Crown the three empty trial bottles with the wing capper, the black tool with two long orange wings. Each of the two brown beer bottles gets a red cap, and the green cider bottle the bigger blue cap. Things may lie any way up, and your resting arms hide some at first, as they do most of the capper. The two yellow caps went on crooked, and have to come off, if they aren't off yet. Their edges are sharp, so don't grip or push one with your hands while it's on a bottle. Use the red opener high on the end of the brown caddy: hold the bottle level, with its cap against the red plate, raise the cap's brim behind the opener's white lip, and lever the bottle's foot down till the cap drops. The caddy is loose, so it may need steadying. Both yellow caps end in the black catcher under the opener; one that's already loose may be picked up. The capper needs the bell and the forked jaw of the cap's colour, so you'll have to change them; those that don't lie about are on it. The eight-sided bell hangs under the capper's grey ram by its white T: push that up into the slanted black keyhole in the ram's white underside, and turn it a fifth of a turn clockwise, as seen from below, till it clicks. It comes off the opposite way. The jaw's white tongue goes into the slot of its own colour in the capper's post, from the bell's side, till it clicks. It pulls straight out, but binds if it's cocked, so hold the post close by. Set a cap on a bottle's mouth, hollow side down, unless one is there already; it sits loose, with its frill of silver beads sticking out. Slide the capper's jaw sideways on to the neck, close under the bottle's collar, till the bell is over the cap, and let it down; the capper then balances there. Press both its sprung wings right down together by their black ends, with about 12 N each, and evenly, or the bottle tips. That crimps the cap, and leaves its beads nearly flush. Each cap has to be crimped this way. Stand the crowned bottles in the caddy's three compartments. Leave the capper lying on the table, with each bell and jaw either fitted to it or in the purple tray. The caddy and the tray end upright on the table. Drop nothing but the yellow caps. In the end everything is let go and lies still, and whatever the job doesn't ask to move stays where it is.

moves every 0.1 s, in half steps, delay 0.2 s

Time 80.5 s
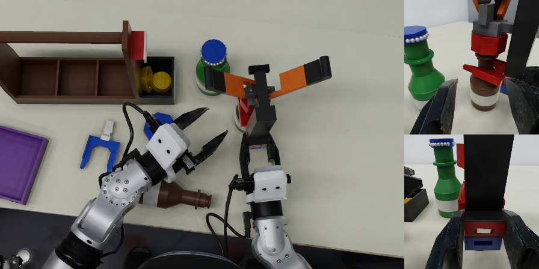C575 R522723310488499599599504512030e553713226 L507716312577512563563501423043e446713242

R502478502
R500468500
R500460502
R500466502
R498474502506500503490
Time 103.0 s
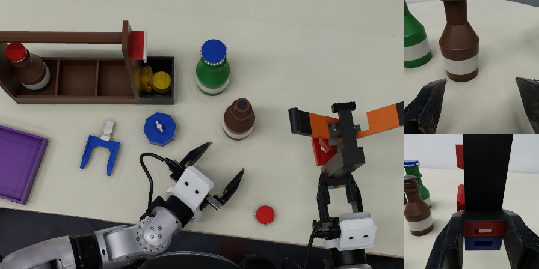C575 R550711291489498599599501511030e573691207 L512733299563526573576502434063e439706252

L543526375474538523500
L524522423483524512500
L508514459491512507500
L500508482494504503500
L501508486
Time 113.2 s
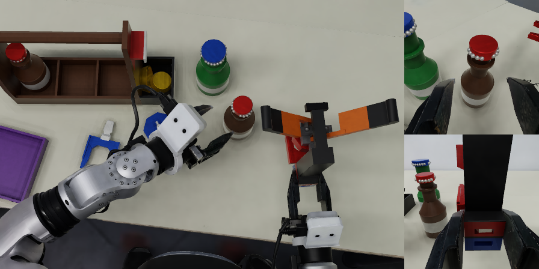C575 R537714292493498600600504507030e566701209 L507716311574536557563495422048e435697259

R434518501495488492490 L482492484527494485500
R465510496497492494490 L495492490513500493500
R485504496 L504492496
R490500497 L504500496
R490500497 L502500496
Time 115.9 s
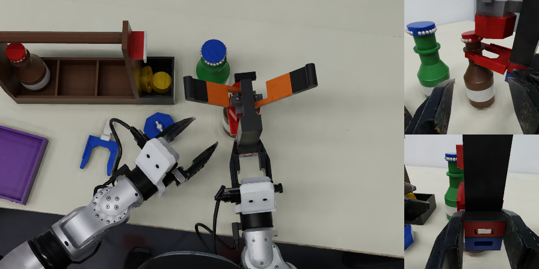C575 R518717305490497599599498510030e553713224 L502716308573511567567500426048e432703245

R504512504
R504512504
R504512504
R502512504
R504516502
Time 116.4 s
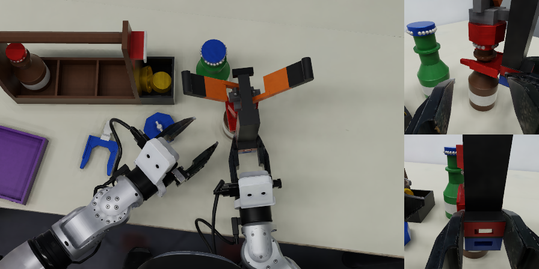C575 R517719307489499599599498511030e552713225 L502716308573511567567500426048e432703245

R504516502
R502510502
R502506502
R502504502
R502504502
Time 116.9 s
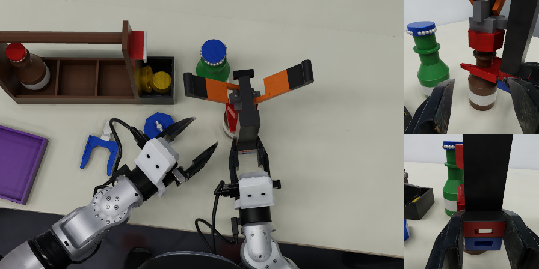C575 R517721307490498599599498510030e552714225 L502716308573511567567500426048e432703245

R504502502
R504502502
R502502500
R502502500500502500521 L494454499494498499495
R502502500500502500521 L487410495487498495495
R502502500500502500517 L486372485483498496492
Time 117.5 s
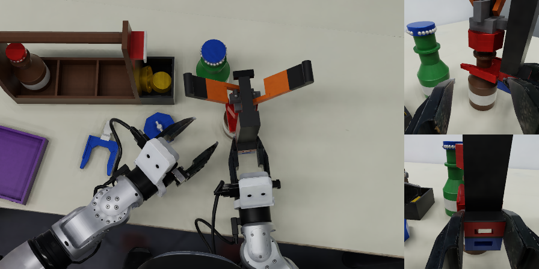C575 R517721307490498599599499510031e551714225 L502715308573512567567500426048e431701246

R500506500 L488360477484496498492
R500504500 L489356473494492501492
L488358477502488500492
R504502457 L491382509510484499492
R507502417 L490406539512482499492
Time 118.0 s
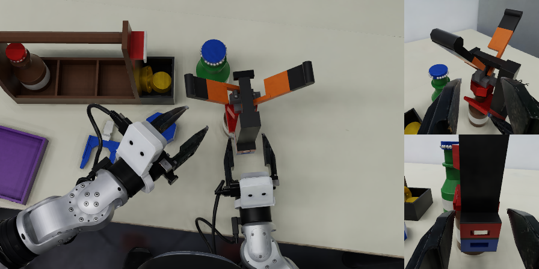C575 R518721307491498600600499509049e552713224 L499687305570515569571496429034e425688252

R513456434505476508490 L498454573506486497492
R516408478512456515490 L502494594496490500492e538512550
R536380512507438509477 L498512573496492502492
R549372523500430502482 L489510543498492504492
R548362537495428492477 L488502517500494502492
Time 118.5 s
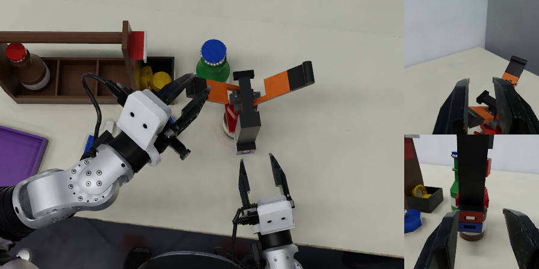C575 R522715298474496597597498526036e562705218 L501671314567509574574499433019e429682263

R541352548493430491485 L491496513500494500494
R545346543485440496486 L491498511500494500495
R560352538478452498493 L491496511500496500495
R545378543481468506500 L495496507500498500495
R528406557485482512500 L494496505
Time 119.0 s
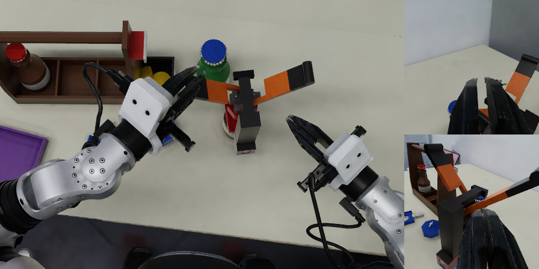C575 R531686306428507569568492573000e580680231 L500673317565510575576500435004e430683264

R506462572487494509500 L498494502
R490496579490502505500 L498496502
R498510557494506501500
R511502529498508498500
R519492510500506500500
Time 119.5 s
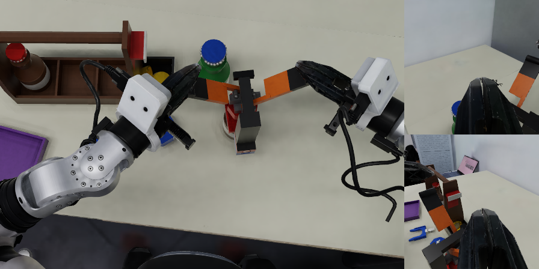C575 R529672319418508556557501582000e577675247 L499672318564510576576500436000e430682264

R513484505
R513480505504504502500
R510478503504504502500
R508480503
R506486501
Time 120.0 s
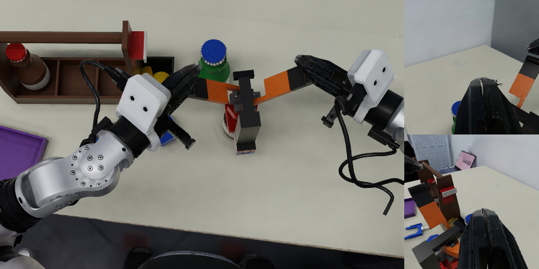C575 R531674321419511558559502581000e576675249 L499672318564510576576500435000e430682264

R504494502
hold
hold
hold
hold
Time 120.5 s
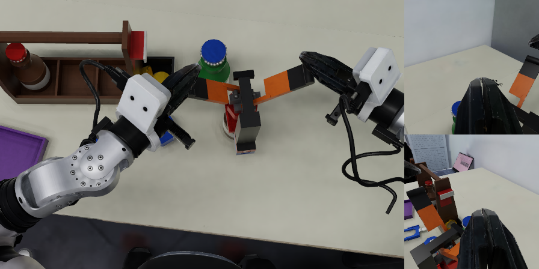C575 R532672321420510559560501580000e576675249 L499672318564510576576500435000e430683264

R493510495502500502500 L506514497
R489522491 L512528495502500502500
R487526491 L510532497
R489524495 L508528495
R504528500 L496528496500502502500
R514534502497498494500 L485528494498504504500
R526548503491496489500 L475542493493506509500
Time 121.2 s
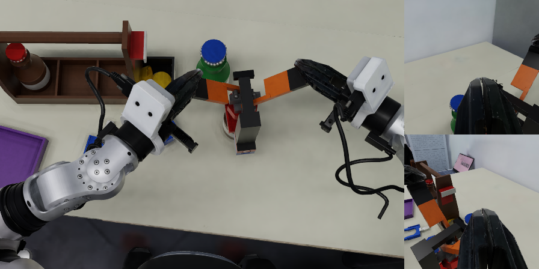C575 R531676320420508559560502580000e576677247 L500678318563510577577500436000e430685262

R533560505486496485500 L469554491487506511500
R532572501486494483500 L471562489485506512500
R528578497486494481500 L473566489485506512500
R519584494486494481500 L483570488487506511500
R513588491486494481500 L489572487487508513500
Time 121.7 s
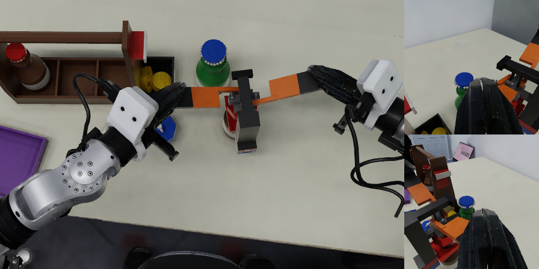C575 R537685321419516557558501581000e576678248 L493688316565520574575500434000e426685256

R507586489486492483500 L497570490489508513500
R501584488488490483500 L501572490489510513500
R495580487488490485500 L505572489489510511500
R490582485488490485500 L509574487487510511500
R486588479484492486500 L510584483483508514500
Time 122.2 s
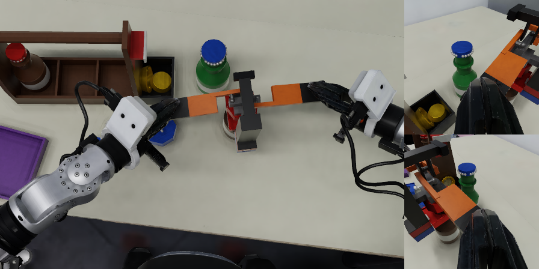C575 R539699320419527552554499584000e575681249 L491701315567529569572501430000e425687252

R483596474480492486500 L514590476482510516500
R485592469481492488500 L509586473483510514500
R486592465481492488500 L507582469483508514500
R488592461479492490500 L504582465483508512500
R488588461479494492500 L502578464483506510500e506524481
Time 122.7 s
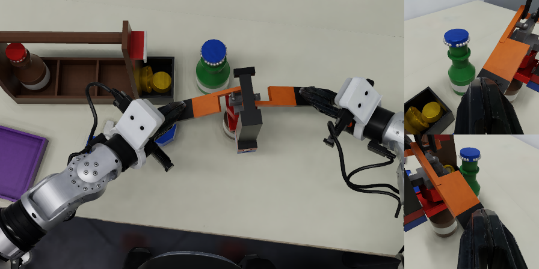C575 R537706320419530551552494585000e573684250 L493708315568531566569502428000e427691253

R490576465479494492500 L503564468485506510500
R490572465477494492500 L501558470483506512500
R492570465475494493500 L499558470481506512500
R492570465473494493500 L499558470479506512500
R490568465473494493500 L501558470479506510500
